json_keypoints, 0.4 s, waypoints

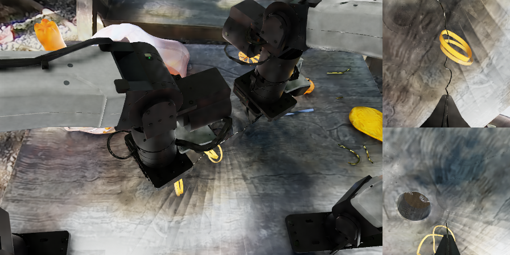R 216 -161 104, -1 0 -100, -87 -50 1, 0. L 106 31 108, 1 -1 -100, -86 -50 0, 0. Camera -76 8 566, 51 -7 -86, -8 -100 4
{"right": {"points": [216.5, -160.3, 223.6, 224.4, -155.8, 103.5, 207.0, -165.8, 103.6]}, "left": {"points": [105.6, 32.2, 228.4, 97.6, 25.5, 108.4, 115.0, 35.6, 108.4]}}

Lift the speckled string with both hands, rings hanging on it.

{"right": {"points": [225.8, -181.2, 173.6, 232.9, -176.6, 53.4, 215.5, -186.5, 53.7]}, "left": {"points": [93.8, 54.7, 173.4, 84.6, 51.6, 53.4, 101.9, 61.6, 53.4]}}
